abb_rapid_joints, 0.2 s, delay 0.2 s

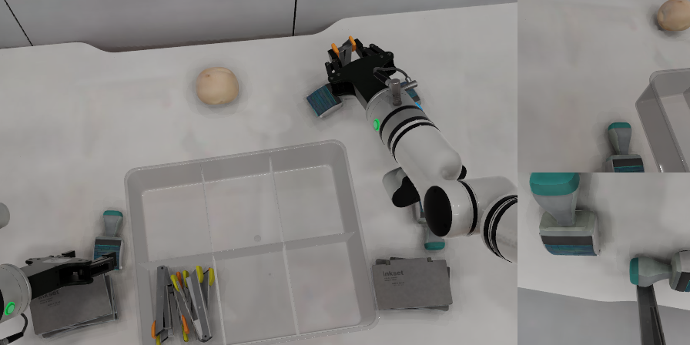R joints 72 110 -25 33 -17 -27 -202, 600 -109 95, 83 18 -52, -28 95 -10, 29. L joints -16 -73 127 82 -89 -36 3, 358 249 79, 36 -42 -83, -20 -91 37, 54. Camera 162 54 939, 32 -3 -95, -10 -99 0
T_ROB_R: MoveAbsJ [71.7,109.7,-24.5,32.9,-16.9,-26.5,-201.6], vmax, fine, tool0;
T_ROB_R: g_MoveTo 29.5;
T_ROB_L: MoveAbsJ [-16.1,-72.8,127.2,82.2,-89.3,-35.7,3.0], vmax, fine, tool0;
T_ROB_L: g_MoveTo 54.1;

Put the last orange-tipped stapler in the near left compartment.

T_ROB_R: MoveAbsJ [71.2,107.6,-24.9,41.7,-15.9,-34.2,-203.9], vmax, fine, tool0;
T_ROB_R: g_MoveTo 12.5;
T_ROB_L: g_MoveTo 55.2;
